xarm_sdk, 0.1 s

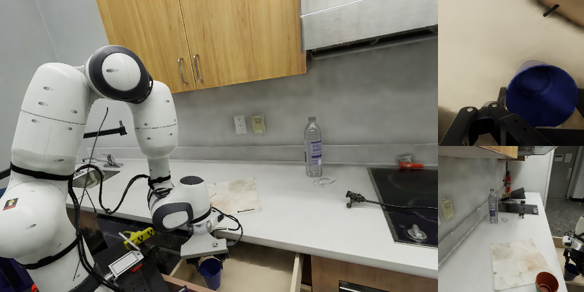R 345 -19 -81, -3 1 -100, -83 55 3, 78. Camera 125 -570 542, 50 81 -31, 81 -57 -17
arm.set_servo_cartesian([344.5, -18.8, -80.7, 178.5, -0.6, -123.3])
arm.set_gripper_position(758)

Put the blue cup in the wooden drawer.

arm.set_servo_cartesian([350.2, -22.1, -83.4, 180.0, -0.1, -122.3])
arm.set_gripper_position(370)
